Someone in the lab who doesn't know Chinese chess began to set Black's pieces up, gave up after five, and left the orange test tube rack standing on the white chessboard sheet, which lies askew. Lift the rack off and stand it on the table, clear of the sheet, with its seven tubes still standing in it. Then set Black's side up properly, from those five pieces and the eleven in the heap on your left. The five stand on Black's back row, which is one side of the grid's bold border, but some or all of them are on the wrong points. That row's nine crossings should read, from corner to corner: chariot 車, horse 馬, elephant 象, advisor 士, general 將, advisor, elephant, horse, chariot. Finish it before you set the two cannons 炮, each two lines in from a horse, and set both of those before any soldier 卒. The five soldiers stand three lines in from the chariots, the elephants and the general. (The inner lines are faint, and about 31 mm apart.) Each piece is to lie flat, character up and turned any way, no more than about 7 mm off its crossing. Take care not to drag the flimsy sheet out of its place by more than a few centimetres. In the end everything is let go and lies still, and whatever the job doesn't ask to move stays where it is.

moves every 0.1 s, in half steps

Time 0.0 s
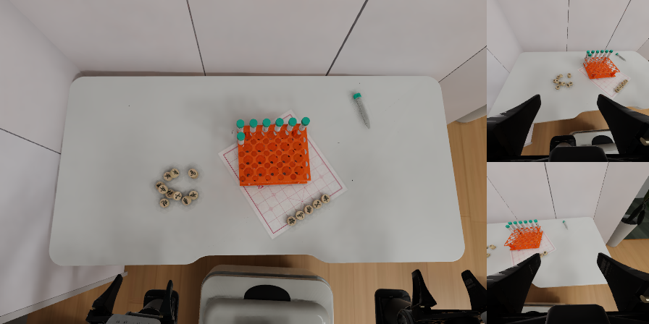C577 R602667231499545589600506498100 L451670227511553584599495490100

R497482513493498503467 L503502526491500502481
R497464525486496509467 L503506552483498504481
R488438561474494513481 L505516589472498507490
R481422590467494514500 L506524611467496507500
R466430620463494512500 L502540620464496506500
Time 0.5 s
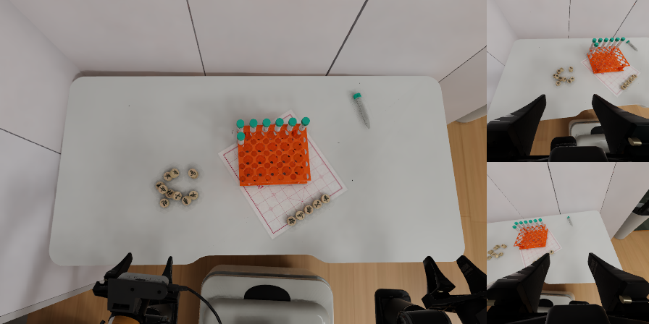C577 R599658240491559580599514501067 L452676240508570571600497492081

R452442637465494508500 L501550618464496506500
R434468644467496504500 L498566612464498506500
R422484646470498501500 L501578605464498503500
R412506639475498497500 L499588594461498503500
R404520632478498495500 L499596584460496502500
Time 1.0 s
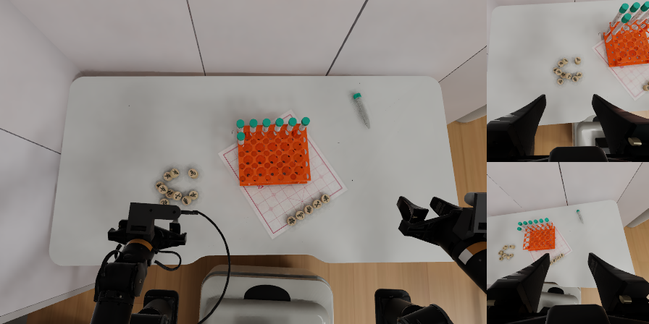C577 R584654268486577562599517500067 L451693260502589545600501494081

R395538621479498494500 L500604572457496501500
R389550614481498492500 L499610565456496503500
R386564601484496493500 L499598552460498502500
R383572590485496491500 L499586540464498501500
R383584577487496490500 L500552523477498500500
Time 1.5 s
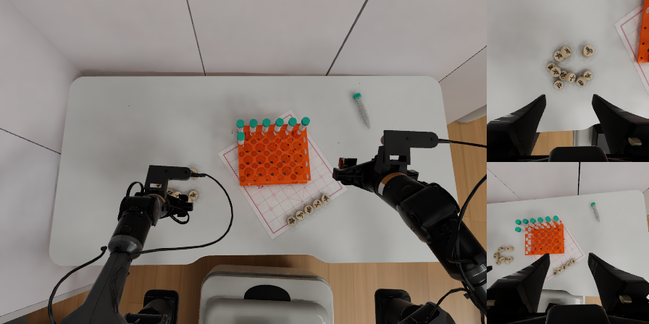C577 R560667289490587548599512500067 L450713271500599516600501495081

R382590568487498490500 L501524507489498499500
R385600555488498489500 L500506500
R386606547488496489500 L502502499
R390616533488496489500
R395622523488496489500
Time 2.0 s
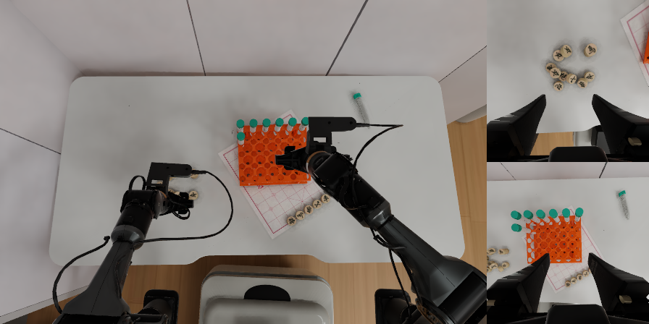C577 R537690298495592538600505502067 L450715271500599513600501495081

R409626515486498489500
R418628510483498488500
R447608507480498491500
R470588501477498493500
R490550498483500495500
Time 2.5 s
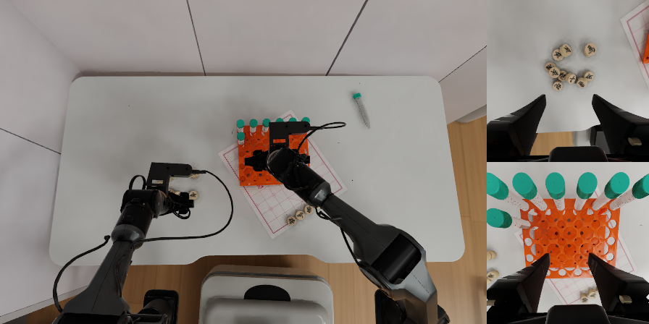C577 R522713300498596527600501504067 L451715271500599513600500495081

R500522497490500498500
R506506501
R507502502
R507502502
R506502501
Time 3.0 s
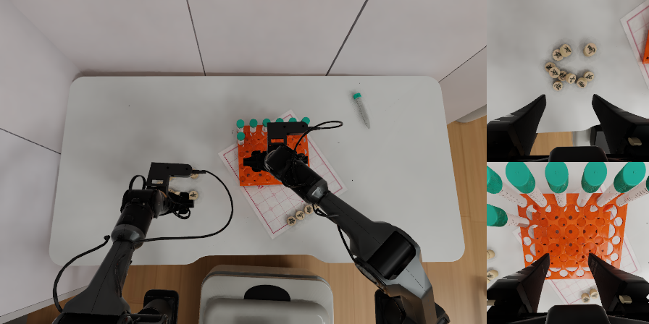C577 R522714300498597524600501504067 L451715271500599513600500495081

R506502501
R504504499
hold
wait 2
R505514503500498497500
R509528508
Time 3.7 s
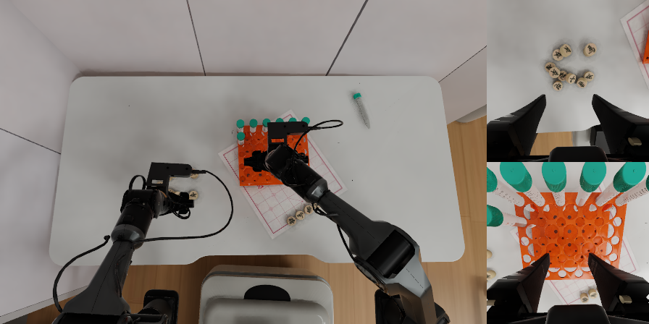C577 R523715300500597523600499504067 L451715271500599513600500495081

R508530509
R506526508
R501514507
R498506507
R497502505
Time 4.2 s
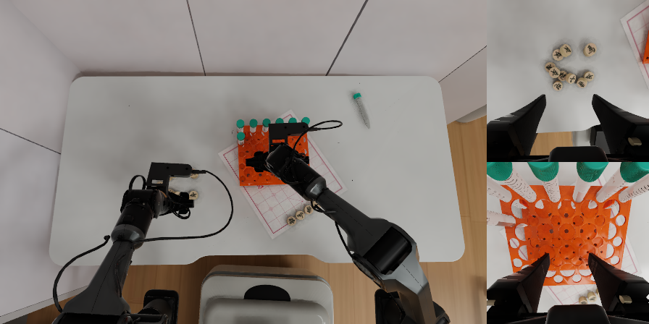C577 R524719300501598522600498504067 L451715271500599513600500495081

R498502507
R498510507
R499518508
R499522508
R500522510
R499516508
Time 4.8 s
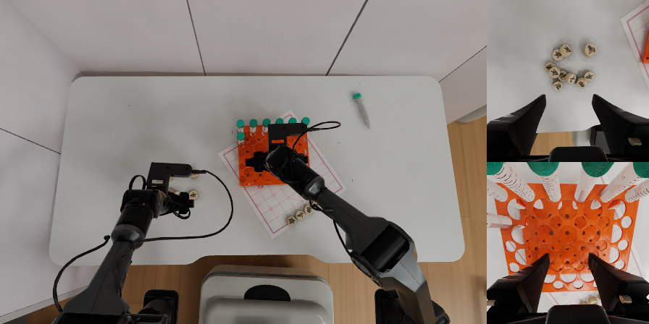C577 R524722301500597523600499504067 L451715271500599513600500495081

R499510508
R499506506
R500504503
R500504503
R500504503
R500504503
hold
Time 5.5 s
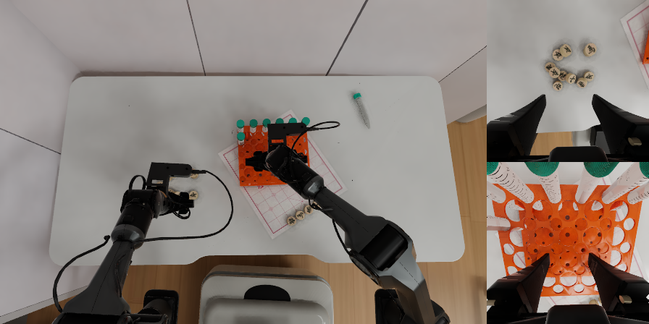C577 R524723302501597523600498504067 L451715271500599513600500495081

hold
hold
hold
R500500500500500500483
R500500500500500500483
R500500500500500500460
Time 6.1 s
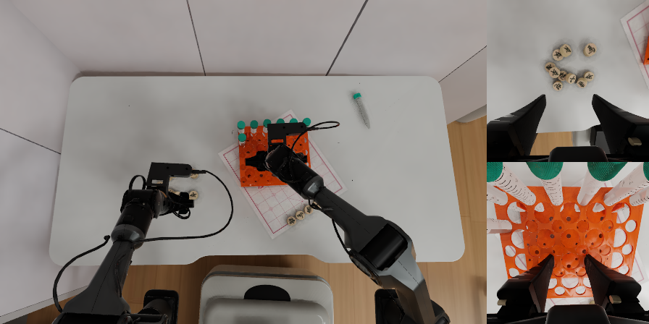C577 R524723302500597523600498505052 L451715271500599513600500495081

R502500499500500500460
R502500499500500500460
R502500499500500500460
R502486496500500500460
R503472495
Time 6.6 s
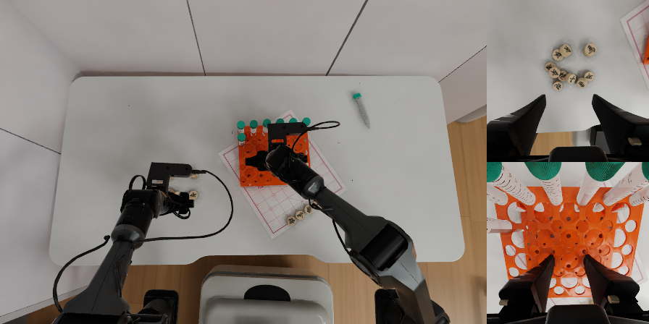C577 R524723302500597523600499505049 L451715271500599513600500495081

R508458491500498500460
R511444488498494501460
R545434486498494501460
R575430485501494504490
R610444486503496503490
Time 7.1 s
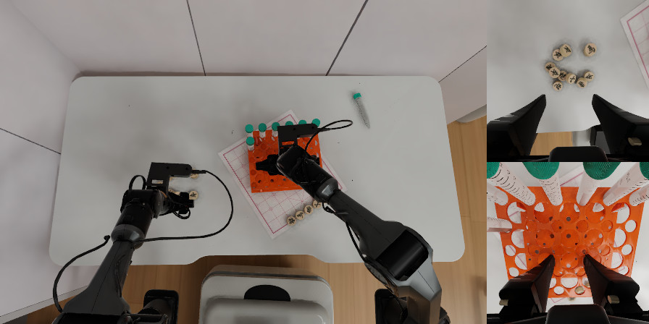C577 R534717297503598519600496507049 L451715271500599513600500495081

R625458491505496506490
R627470495506496508490
R627474495506494508490
R626474496508496509490
R626474496509496508490
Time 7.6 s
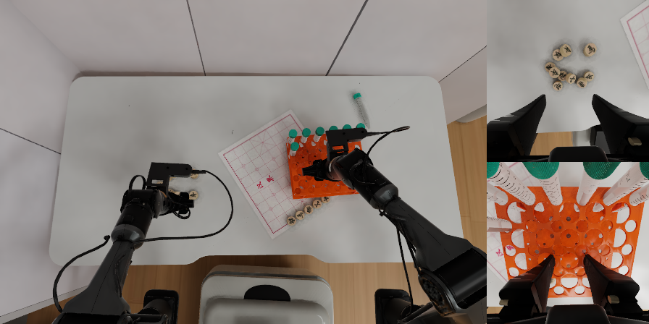C577 R563716293502599517600497509049 L451715271500599513600500495081

R626474496509498508490
R626476496511498507490
R626476496511502507490
R627476497512504506490
R628478499511506504490
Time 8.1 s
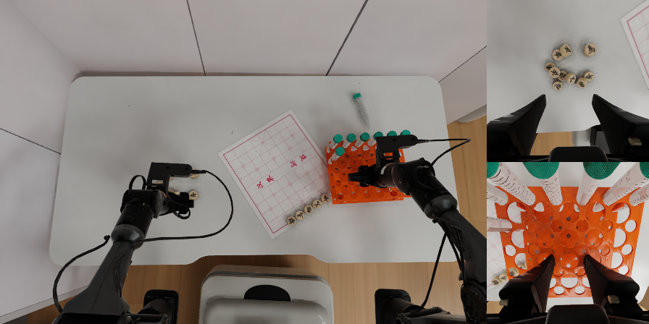C577 R592715289500599517600499506049 L451715271500599513600500495081

R631478499513508503490
R631484499513512503490
R632488498514514501490
R609508501514510501490
R585524506514508501490
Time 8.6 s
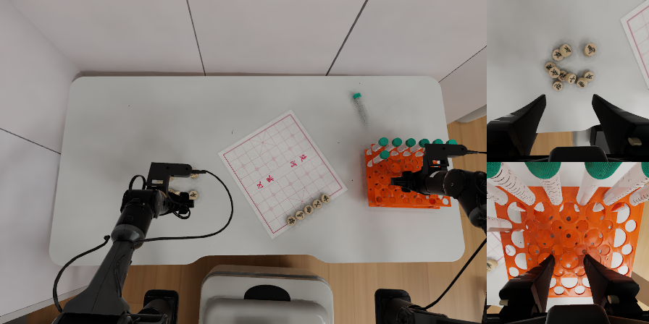C577 R617717285500598518600500497049 L451715271500599513600500495081

R546528512513504500490
R518530516510500500490
R504524515508500501490
R501520517508500501490
R500510516507500499490
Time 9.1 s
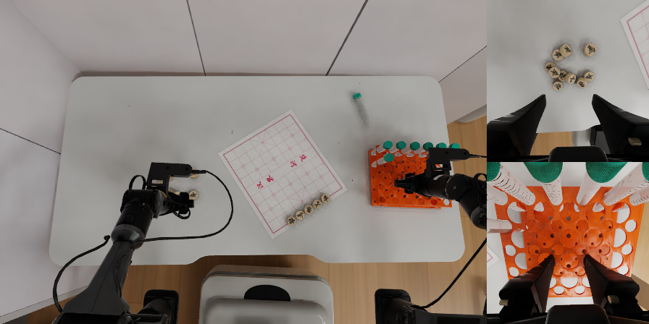C577 R623724286501597523600500496049 L451715271500599513600500495081

R499504511
R497502505
R498502504
R498500504501502502514 L497502505497492500500
R498500504501502502510 L494506508496484498500
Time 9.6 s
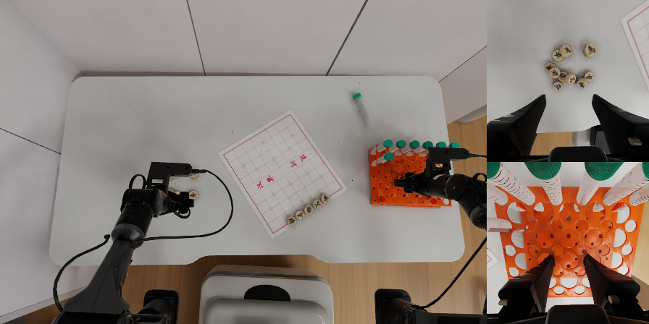C577 R623724286501597523600500496054 L450716271500599512600500497081

R498500504501502502517 L489510514492466496463
R497498503501500502509 L484514518489452496463
R497488500501500502505 L482516522488436494478
R498478494 L481516524486428496500
R498462488 L481516524485428497500
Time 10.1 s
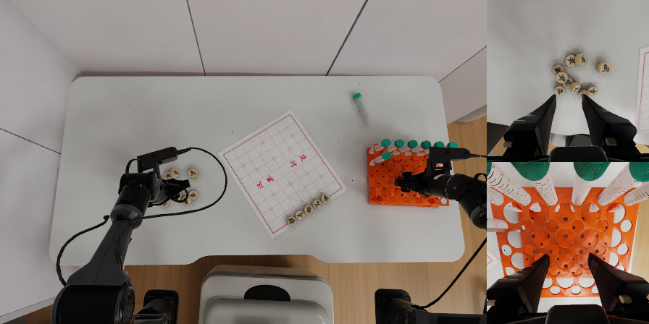C577 R623723286501597524600501496067 L447719276500600505594498533045

R499446486 L481516524486430499500
R496424480 L479516522489446499500
R497410477 L479516522493460501500
R500428484 L484512513496478501500
R502456490 L491506505498490501500
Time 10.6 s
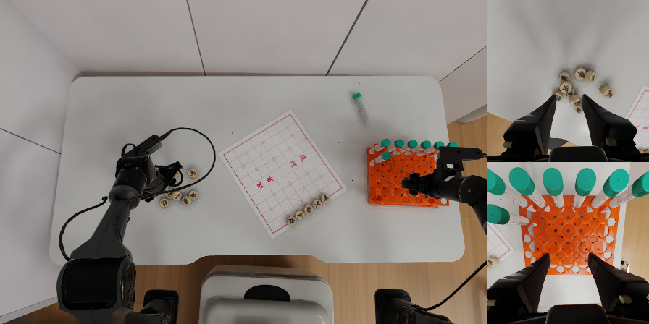C577 R622712284499597524600502497067 L444722281500600499579500561045

R505478493 L494502499
R505484496 L496500498
R505484496
R505484496
R504486499
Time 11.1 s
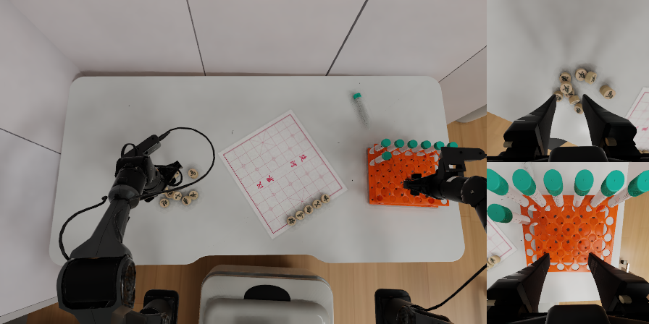C577 R622711283499597524600502496067 L444722281500600499579500562045

R504490499
R503494500
hold
hold
hold
R498478491502502499500 L493516498
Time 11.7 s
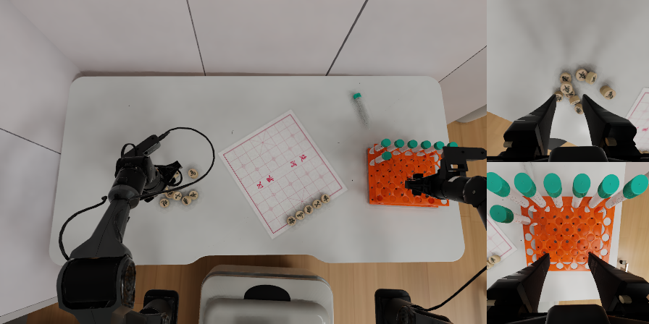C577 R622709283500597524600501496067 L444722281500600499578501562045

R496454483504502499500 L488532494
R491426466509504498500 L489544496
R486412455514506499500 L494550499
R483408441519508498500 L499542506
R481414433520508496500 L501536507
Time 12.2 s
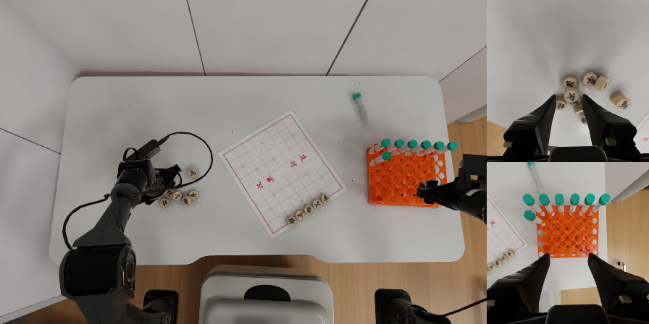C577 R621691276503594535600499493067 L442730280500600497578502563045

R479422424523510497500 L501522507
R478428420526510497500 L501512504
R476436414529510497500 L503506503
R475442409532510498500 L501504502
R476454404534512498500 L501504502
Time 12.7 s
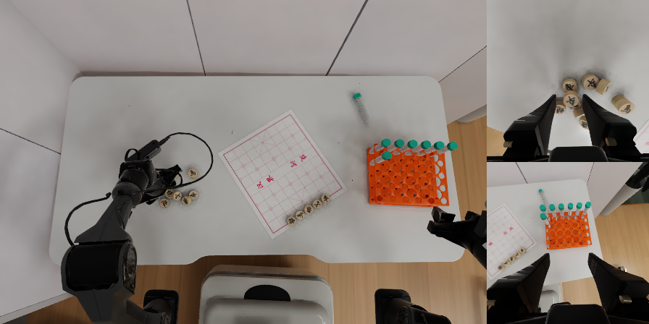C577 R616674259510583556599498486067 L442731280500600497578502563045

R475462399537514498500 L501504502
R479480411536512499500 L503504503500502500487
R484492423533512502500 L501502502500502500487
R487500456521504501500 L501502502500500500462
R490506482507500502500 L503500503500500500468
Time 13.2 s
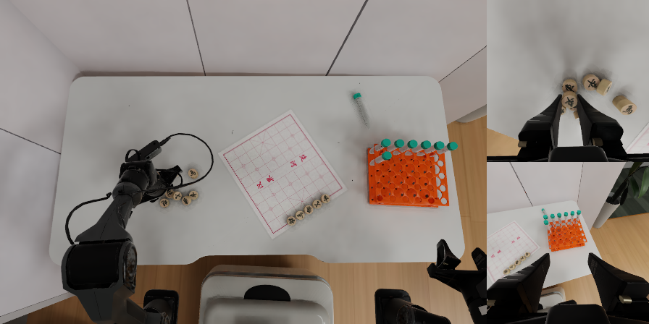C577 R613668243517567573597500477067 L442732280500600497578502562025

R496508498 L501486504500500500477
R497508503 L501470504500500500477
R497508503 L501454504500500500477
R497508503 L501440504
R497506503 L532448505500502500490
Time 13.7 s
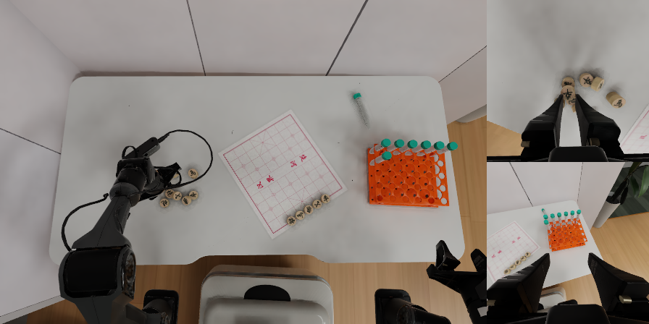C577 R613669243517567573597501476067 L443726281500600498578501562010

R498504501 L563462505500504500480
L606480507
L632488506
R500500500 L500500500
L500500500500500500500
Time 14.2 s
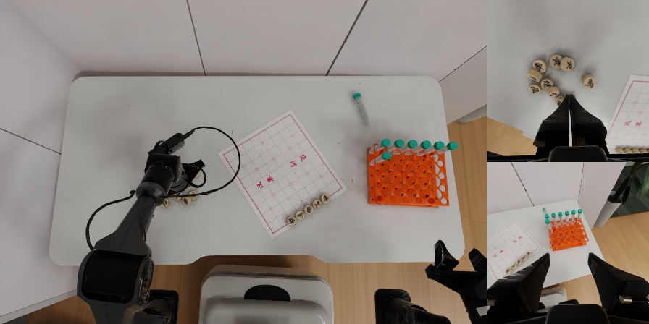C577 R612669243516567573597502477067 L457724283499600499580501559000

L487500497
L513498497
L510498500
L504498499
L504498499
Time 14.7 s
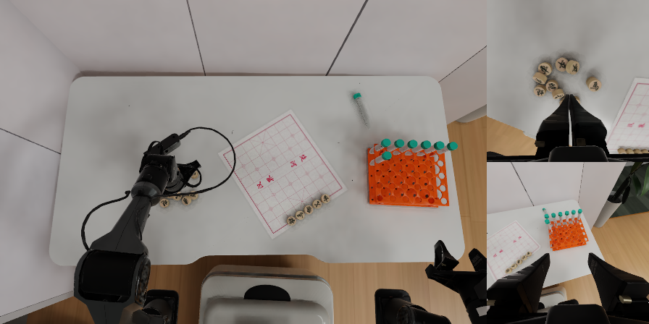C577 R613669243516567573597502477067 L456724282499600499581501559000

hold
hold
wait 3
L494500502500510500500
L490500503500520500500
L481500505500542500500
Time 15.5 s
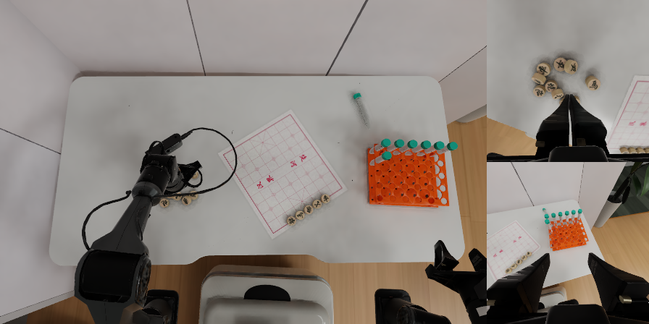C577 R613669243516567573597502477067 L456724283499600499584501554000

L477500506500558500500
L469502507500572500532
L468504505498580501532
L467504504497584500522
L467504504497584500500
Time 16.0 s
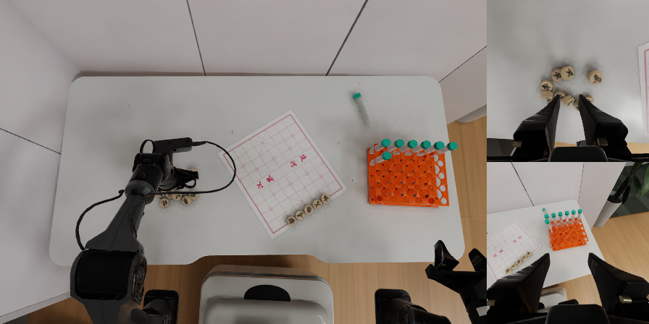C577 R613669243516567573597502477067 L451724284500600500600500506032

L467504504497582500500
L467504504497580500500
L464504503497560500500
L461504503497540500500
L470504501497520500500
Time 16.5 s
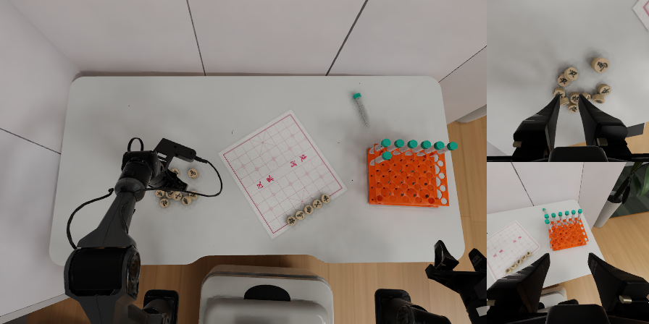C577 R613669243516567573597502477067 L445724286500600499593499463032

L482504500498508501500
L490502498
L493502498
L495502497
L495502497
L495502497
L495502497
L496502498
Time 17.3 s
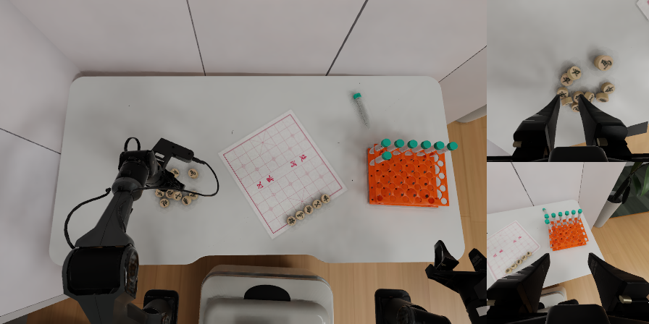C577 R613669243516567573597502477067 L444724286500600499592500461032

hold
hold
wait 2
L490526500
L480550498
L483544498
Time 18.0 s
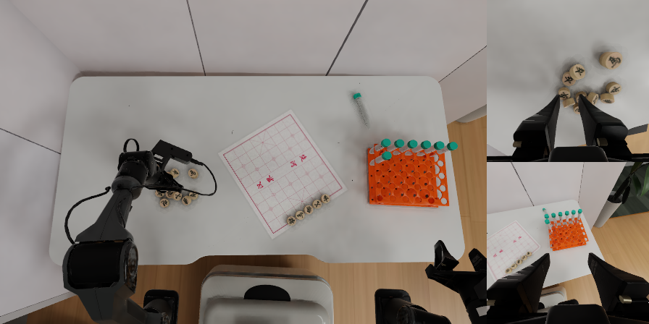C577 R613669243516567573597502477067 L442727285500600497592499461032

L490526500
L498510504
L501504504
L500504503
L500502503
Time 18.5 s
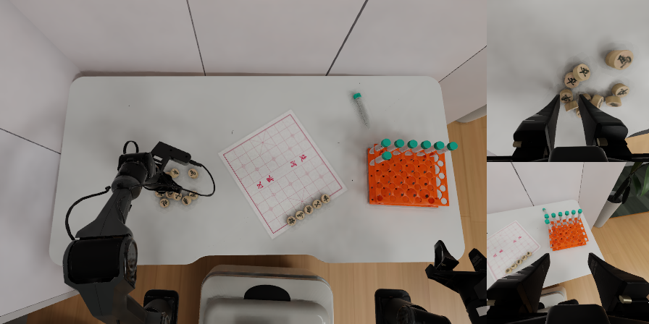C577 R613669243516567573597502477067 L441730285500600497592499461032

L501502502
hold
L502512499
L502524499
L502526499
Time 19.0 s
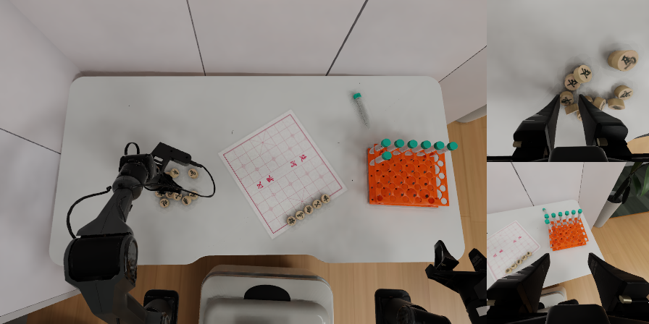C577 R613669243516567573597502477067 L441732285500600498592499461032

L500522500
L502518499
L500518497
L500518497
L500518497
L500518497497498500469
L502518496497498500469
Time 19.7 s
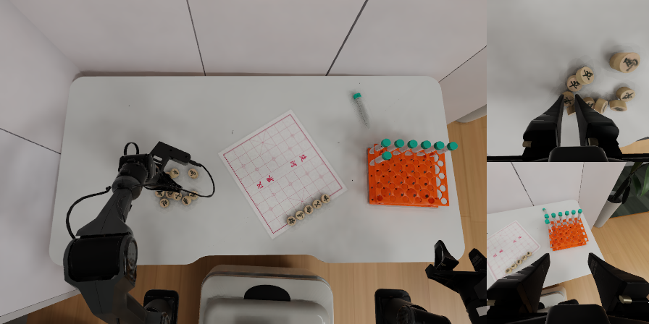C577 R613669243516567573597502477067 L440732286499600500592500461018

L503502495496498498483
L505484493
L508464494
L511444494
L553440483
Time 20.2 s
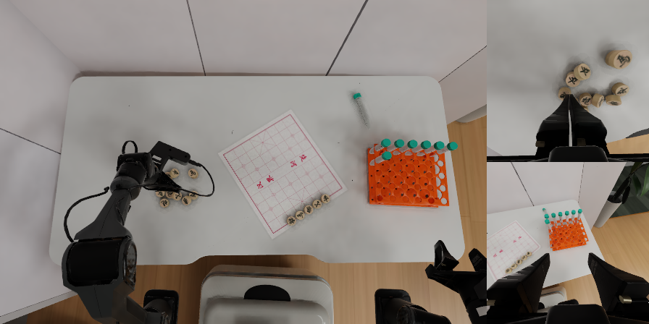C577 R613669243516567573597502477067 L441728285500600498592500461000

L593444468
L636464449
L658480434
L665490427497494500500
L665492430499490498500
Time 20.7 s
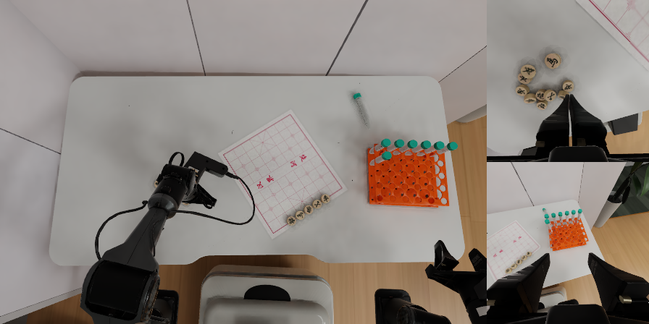C577 R613669243516567573597502477067 L468723275498600498591501459000

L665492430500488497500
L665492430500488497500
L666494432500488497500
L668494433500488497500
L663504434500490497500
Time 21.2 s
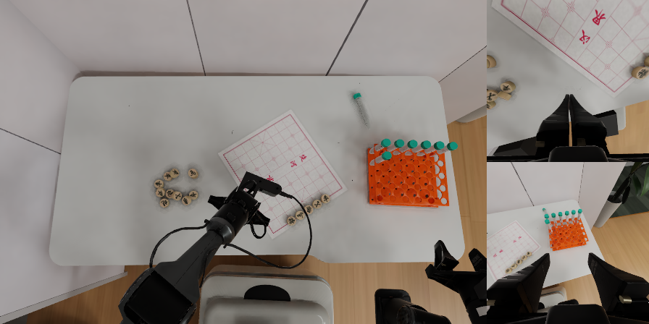C577 R613669243516567573597502477067 L502723262498600500593502463000

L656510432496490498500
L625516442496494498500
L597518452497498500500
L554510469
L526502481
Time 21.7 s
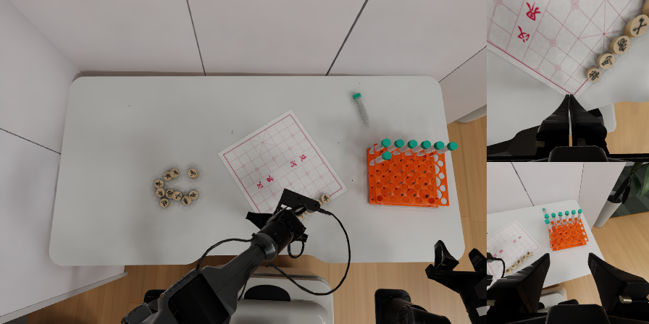C577 R613669243516567573597502477067 L523727253499600500593501463000

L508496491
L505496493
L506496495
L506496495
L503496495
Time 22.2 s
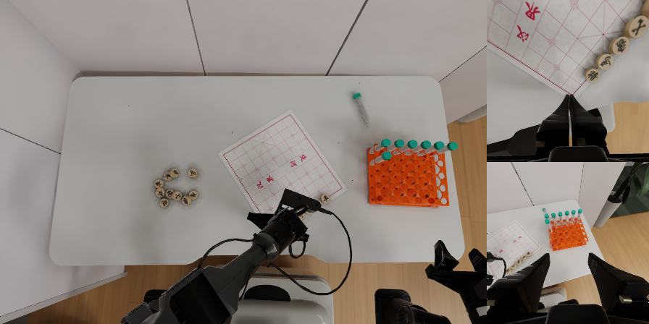C577 R613669243516567573597502477067 L523726253498600500593502464000

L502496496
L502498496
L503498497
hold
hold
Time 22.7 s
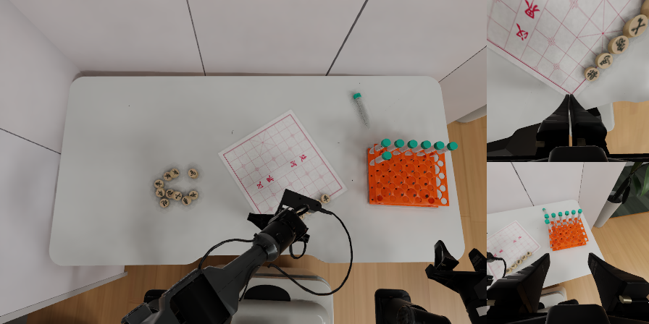C577 R613669243516567573597502477067 L524726253498600500593502464000

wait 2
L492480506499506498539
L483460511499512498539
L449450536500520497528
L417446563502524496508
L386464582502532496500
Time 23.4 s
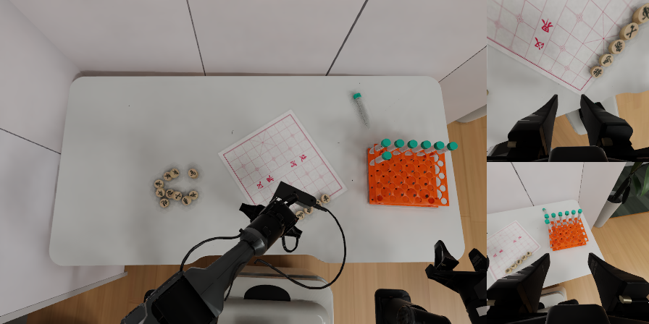C577 R613669243516567573597502477067 L516719259500600499589499455039

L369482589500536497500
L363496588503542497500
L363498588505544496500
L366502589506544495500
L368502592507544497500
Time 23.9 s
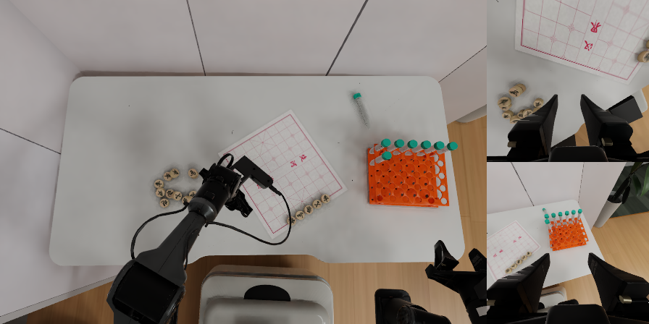C577 R613669243516567573597502477067 L488717276502600498574497433039

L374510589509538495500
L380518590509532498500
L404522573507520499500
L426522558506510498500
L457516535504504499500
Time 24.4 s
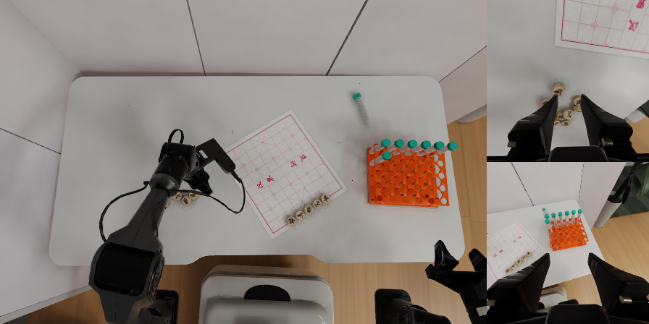C577 R613669243516567573597502477067 L469720290504600500563497422039

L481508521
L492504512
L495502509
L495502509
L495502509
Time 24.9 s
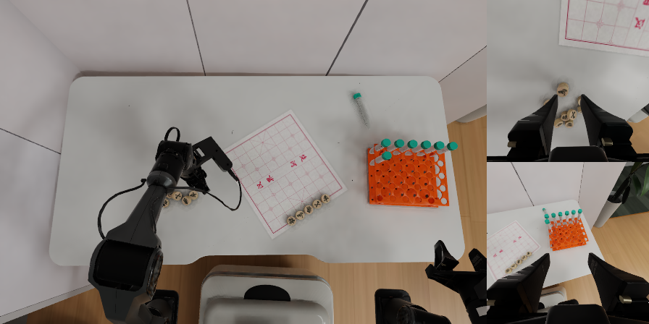C577 R613669243516567573597502477067 L467721291505600500562497422039

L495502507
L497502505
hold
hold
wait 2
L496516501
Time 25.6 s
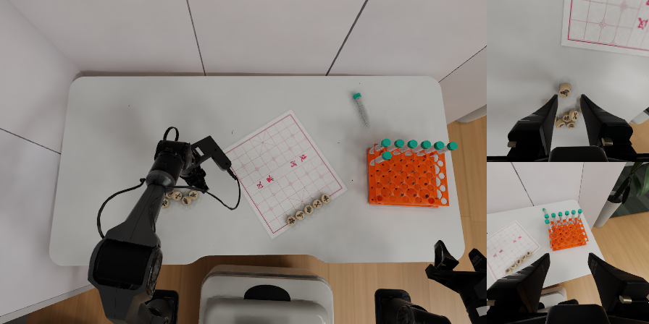C577 R613669243516567573597502477067 L466722292505600502562498421039

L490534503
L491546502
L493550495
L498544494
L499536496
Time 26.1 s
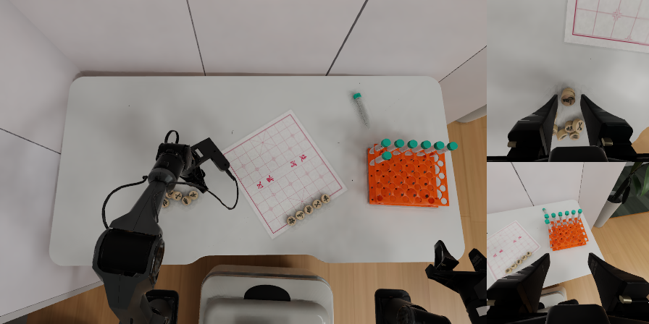C577 R613669243516567573597502477067 L465729294505600502562499421039

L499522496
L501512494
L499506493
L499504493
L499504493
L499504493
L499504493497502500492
